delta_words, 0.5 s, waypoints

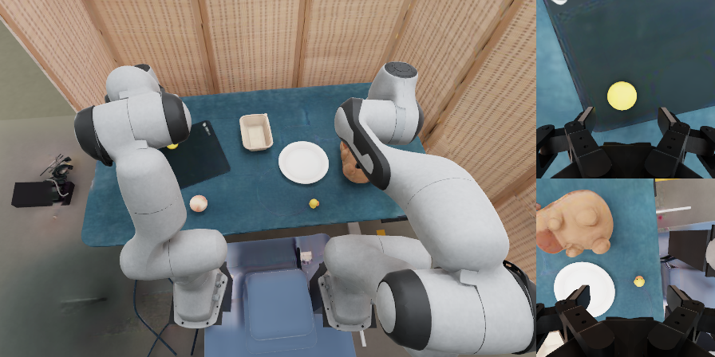R 282 779 517, -2 100 0, -4 0 -100, 85. L -406 996 755, -1 100 -1, 16 -1 -99, 70. Camera 1086, 1 88 48, 100 -1 0

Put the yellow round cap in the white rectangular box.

L left 1 down 70 away 7 tipright 1
